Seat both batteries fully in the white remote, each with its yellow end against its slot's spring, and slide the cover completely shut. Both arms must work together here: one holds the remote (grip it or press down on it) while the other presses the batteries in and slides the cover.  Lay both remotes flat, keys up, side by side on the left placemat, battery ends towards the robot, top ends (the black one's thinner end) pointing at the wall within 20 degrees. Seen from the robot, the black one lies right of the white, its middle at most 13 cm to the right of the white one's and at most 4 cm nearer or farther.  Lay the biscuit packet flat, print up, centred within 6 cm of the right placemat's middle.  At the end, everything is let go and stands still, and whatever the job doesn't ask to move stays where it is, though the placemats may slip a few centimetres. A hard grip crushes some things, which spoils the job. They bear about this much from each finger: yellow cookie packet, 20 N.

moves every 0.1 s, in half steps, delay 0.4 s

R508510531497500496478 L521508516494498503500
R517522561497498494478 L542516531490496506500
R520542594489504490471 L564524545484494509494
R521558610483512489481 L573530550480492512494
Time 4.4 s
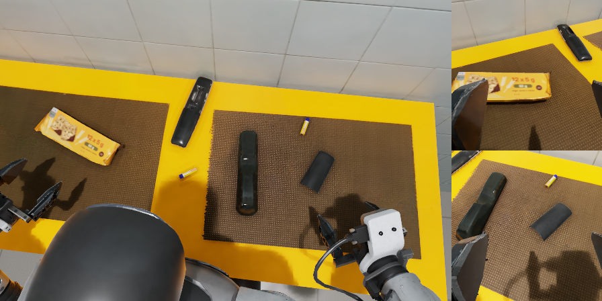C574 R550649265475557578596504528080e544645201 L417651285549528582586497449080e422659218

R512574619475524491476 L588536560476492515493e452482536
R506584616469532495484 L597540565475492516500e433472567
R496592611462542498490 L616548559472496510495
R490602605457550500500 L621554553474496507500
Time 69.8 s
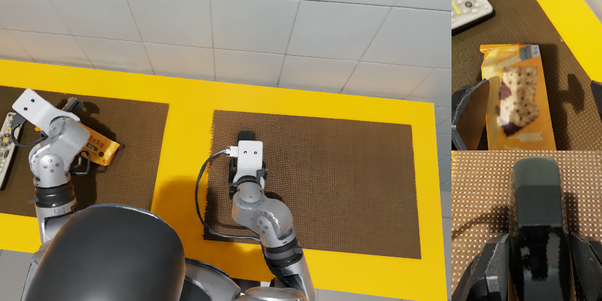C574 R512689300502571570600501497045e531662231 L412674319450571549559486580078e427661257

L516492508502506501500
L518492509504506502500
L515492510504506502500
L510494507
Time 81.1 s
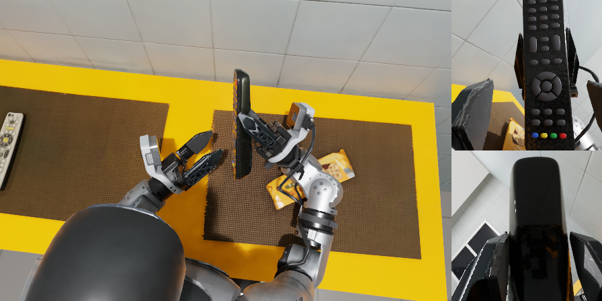C574 R502632306430443543482573566045e535658242 L493640297573468560522428434072e433667233

R487494495504494502490 L500500496
R488496496 L500500496
R492498498
R496498500
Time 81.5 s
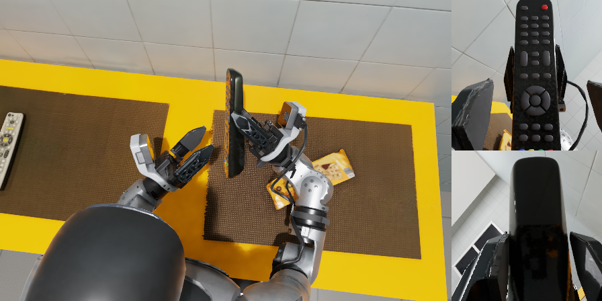C574 R502633306431443543481573566045e533658242 L492639297572466560521428434072e433667232

hold
hold
hold
hold
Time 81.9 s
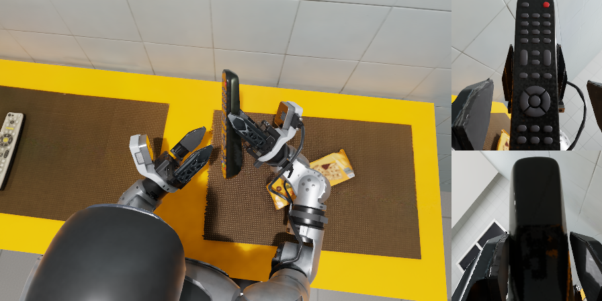C574 R501632305430442541479572567045e533658243 L492639297572465560520427434072e433667232

L518502505
L534504509
L547508514
L550510513
L542508511
L532508508
L518506505501498503460
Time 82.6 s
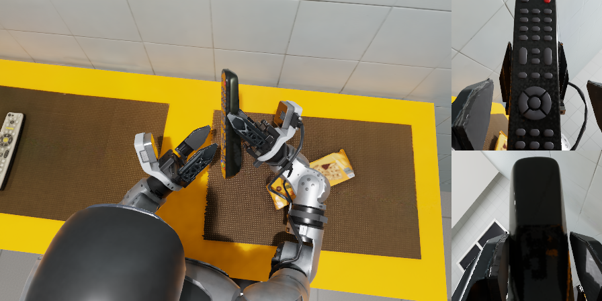C574 R500632305430442541479572567045e533658243 L495639297572465560519427434072e435668233

L510502503501498503460
L505500503502498501460
L504500502502498501460
L504500502502498501460
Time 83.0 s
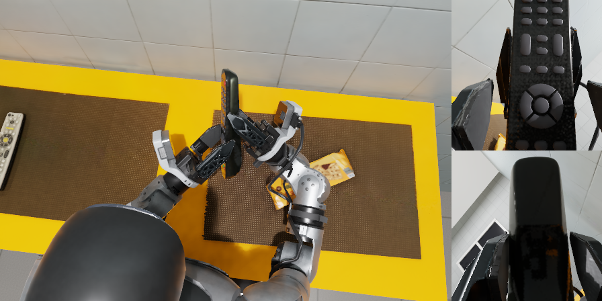C574 R500632305430442541479572567045e533658243 L502640299572466560519427435065e440668235

L504500502502498501460
hold
hold
hold
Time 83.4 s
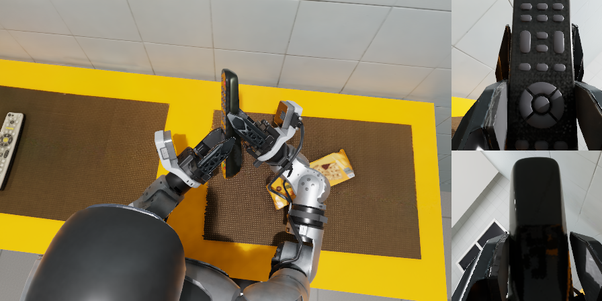C574 R500632305430442541480571567045e533658243 L502640299572465560519427434047e441668235

hold
R500502500497500501527
R500502500498500499527
R501500498500500500523
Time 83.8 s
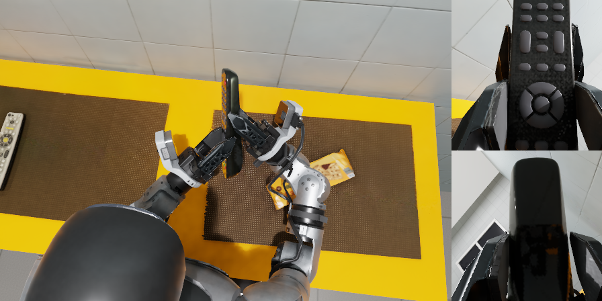C574 R501632305430441541480571567045e533658243 L502640299572465560520428434047e441668235

R504502502500502500505 L496490498
R504502502 L496490498
R504502502 L498492499
L498494499
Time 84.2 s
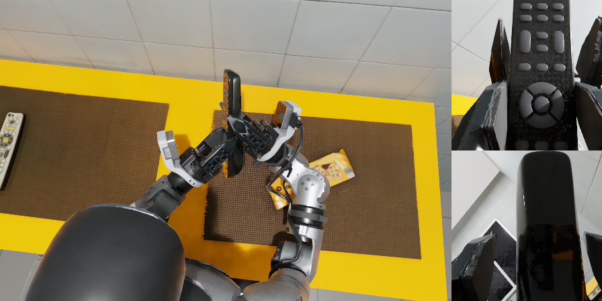C574 R500632305430441540479571567069e532658243 L503642300572467561522427435047e441668235

hold
hold
R537512499 L480498499
R572522500 L460496495
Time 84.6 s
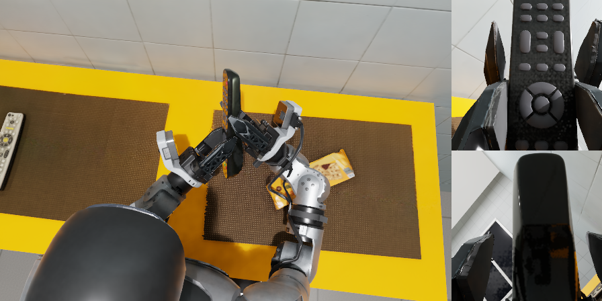C574 R500632305430441540479571567071e533658243 L503641299572466560521428434047e441668235

R577526482494510477500 L436508500501500507490
R563522463494516456500 L420522514501496514490
R560518437493524431505 L395536524500492522490
R570512426495528416505 L374544529498488529490
